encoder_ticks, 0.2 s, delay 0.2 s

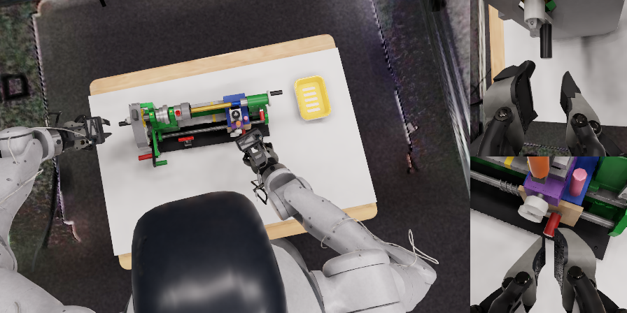R joints -94 -53 54 -109 -65 21 20, 375 -137 92, 77 27 -57, 34 -94 0, 7. L joints 24 -43 1 -55 86 -34 39, 483 249 124, 22 -71 -66, -93 4 -35, 21. Camera 155 -49 1361, 14 -3 -99, -20 -98 0
977,1441,2665,811,1307,2291,2281,7,2326,1557,2063,1422,3031,1663,2491,21

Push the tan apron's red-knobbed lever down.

988,1433,2663,825,1307,2286,2281,6,2326,1557,2063,1422,3031,1663,2492,21
